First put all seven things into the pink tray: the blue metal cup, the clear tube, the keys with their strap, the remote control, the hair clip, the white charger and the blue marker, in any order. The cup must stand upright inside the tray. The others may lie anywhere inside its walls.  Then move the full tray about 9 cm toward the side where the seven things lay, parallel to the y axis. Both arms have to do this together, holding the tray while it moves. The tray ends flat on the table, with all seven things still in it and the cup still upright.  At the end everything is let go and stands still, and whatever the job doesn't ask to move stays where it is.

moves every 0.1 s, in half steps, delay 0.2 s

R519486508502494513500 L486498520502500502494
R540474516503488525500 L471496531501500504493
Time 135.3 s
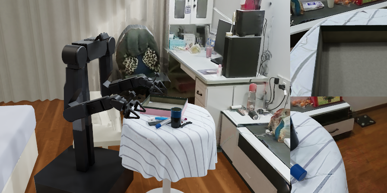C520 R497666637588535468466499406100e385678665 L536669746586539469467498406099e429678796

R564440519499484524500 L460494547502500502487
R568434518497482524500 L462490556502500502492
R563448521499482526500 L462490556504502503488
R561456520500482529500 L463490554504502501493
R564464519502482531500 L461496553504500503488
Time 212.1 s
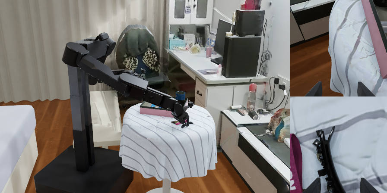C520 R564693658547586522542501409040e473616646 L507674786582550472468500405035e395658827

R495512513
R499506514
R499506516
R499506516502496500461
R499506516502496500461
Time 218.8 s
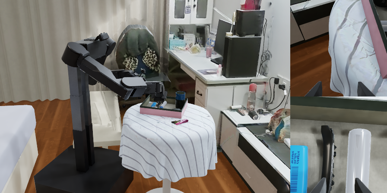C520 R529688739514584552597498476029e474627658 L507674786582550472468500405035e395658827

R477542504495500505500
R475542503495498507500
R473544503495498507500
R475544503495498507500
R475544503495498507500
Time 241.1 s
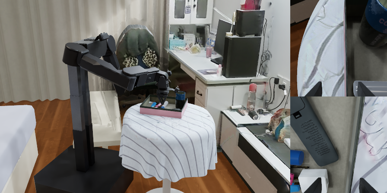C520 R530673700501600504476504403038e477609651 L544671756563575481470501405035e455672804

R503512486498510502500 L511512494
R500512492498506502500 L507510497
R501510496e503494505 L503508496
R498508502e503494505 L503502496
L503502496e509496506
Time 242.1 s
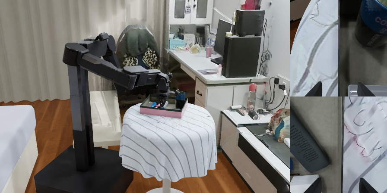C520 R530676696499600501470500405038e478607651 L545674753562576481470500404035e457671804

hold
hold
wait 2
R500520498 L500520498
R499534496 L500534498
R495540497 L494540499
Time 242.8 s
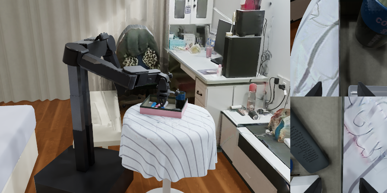C520 R530676696499600500470500405038e478607652 L545674753563576481470500405035e457671804

R485546501 L488540500501500506500
R487542504 L489538496
R489536506 L491532494
R491532504 L491530494
R489532504 L491528494
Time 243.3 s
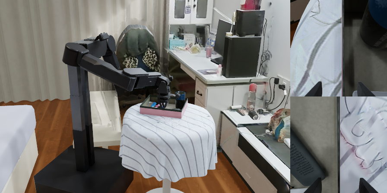C520 R532682695501600499470500405038e477610652 L547680754563575482471501404035e456671804

R489530504 L489528494
R487530505502500502489 L489526496499500504491
R489528506502500502489 L489526494499500504491e493500505
R486524507503500505468 L491518494499500504469e495500505
R489518506503500505475 L489514494499502504474
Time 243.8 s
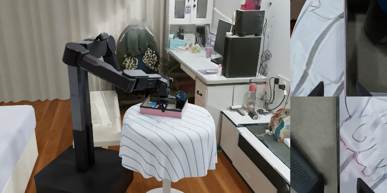C520 R532685695501600499470499405029e477613653 L547684754563576482471501404029e455672805

R491514504504500503488 L494508501500500502488
R491514504 L494508501
R489514504 L493508503
R489514504 L494508501
R489512504 L492508500
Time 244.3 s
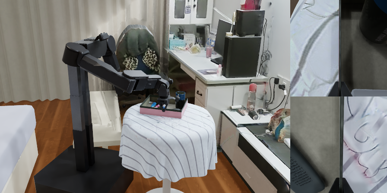C520 R531686695501600499470500404002e477613653 L546685753562576481471500404002e455672805

R491512504 L492508500
R491512504 L494506499
R489512504 L494506499
R489512504 L494506499
R491512504 L494506501
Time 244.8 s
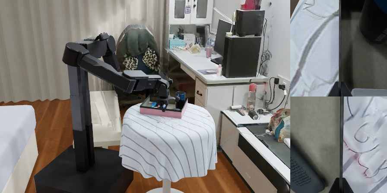C520 R531686695501600499470500405002e477613653 L546685753563576481471500404002e455672805

R489512504 L494506501
R489512504 L494506499
R491512504 L494506501
R501506494 L503502495
R511498486 L511496486
R527498469 L528496473
R538500453 L541496459
R544500435498506500498 L548498442
R540500433498506502498 L543500439
R532500443498506502498 L534500450
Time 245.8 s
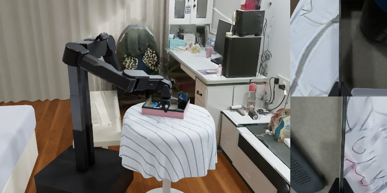C520 R536686692500600501473501404003e477612654 L550685749562577482471500404002e459671802

R528500453496506499498 L528502461
R522500460498506500498 L525500464
R520500461 L523500468
R516500460 L518502469
R513500464 L516502473
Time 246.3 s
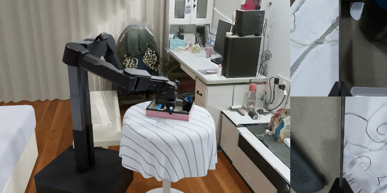C520 R543686684499600501472501404003e478610656 L557685742561577481471500404002e466670795

R508500471 L513500476
R508502471 L511502476
R510502471 L513502476
R511502467 L513502474
R508504469 L511504476
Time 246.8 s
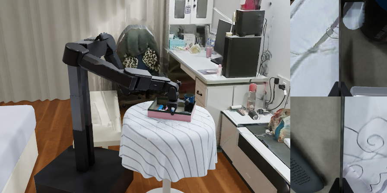C520 R545687682499600501472501404002e479610657 L559685739561577481471500404002e469669792

R505504475 L508504479
R502502478 L505500483
R500504478 L505500485
R500502478 L503500484
R500502478 L503500484
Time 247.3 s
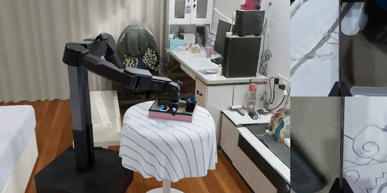C520 R547687680499600501472501404002e479609658 L561685738561577481471500404002e470669790

R500502480 L503500484
R500502480 L503500484
R500502480 L503500484
R500502482498504500527 L503500484500502498526
R500502482498504500527 L503500484500502498526
R497502483500502502520 L503498484500502500520
R498502487 L506490491
R498502487 L507490497
R498500491 L507490497
R499500496 L504492499
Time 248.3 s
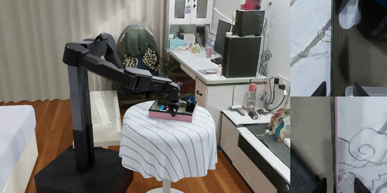C520 R547687679500600500471500404028e479609658 L560687736561577481471500404026e470669789

R500470498 L502468498
R500442502 L500442500
R506416501 L505412497
R507412504 L508396500498500491500
R503448507 L507432504500500492500
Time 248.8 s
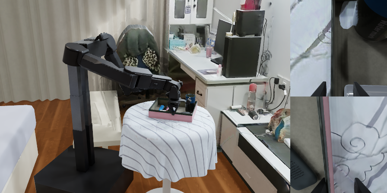C520 R546681677498600500469499405028e479606655 L560682735559579481470500404026e472668789

R500482508 L505468505499500494500
R496502507 L501494506
R495506505 L498498508
R495506505 L498498508
R495506505 L499496506
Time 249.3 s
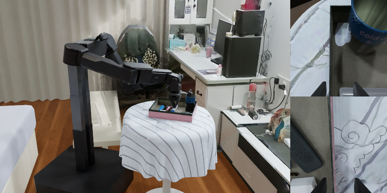C520 R548671677500600500470500405028e479600652 L561671734561576480470499405026e475666788

R497504504 L497498505
R498504502 L499500506
R498504502 L499502506
R498504502 L501502506
R498504502 L501500504
R498504502
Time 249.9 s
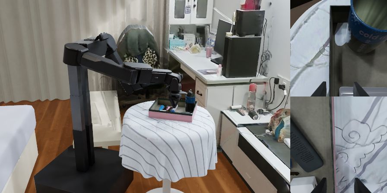C520 R548671677500600500470500405028e479600652 L561670734562576480470499405026e475666788

R498504500
hold
hold
hold
hold
hold
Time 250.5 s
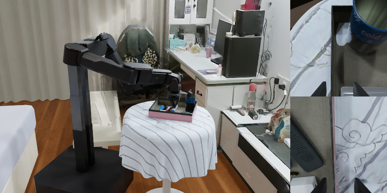C520 R547671677500600500470500405028e479600652 L561670734562576480470500405026e475666788

hold
hold
hold
hold
hold
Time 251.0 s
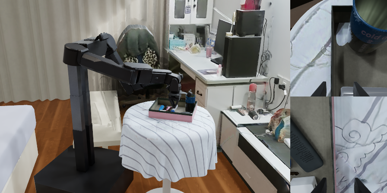C520 R547671677500600500470500405028e479600652 L561670734562576480470500405026e475666788

hold
hold
hold
hold
hold
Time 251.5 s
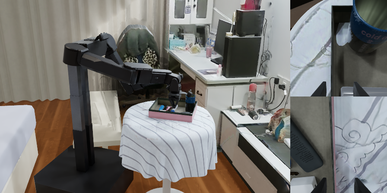C520 R547671677500600500470500405028e479600652 L561670734562576480470500405026e475666788

done
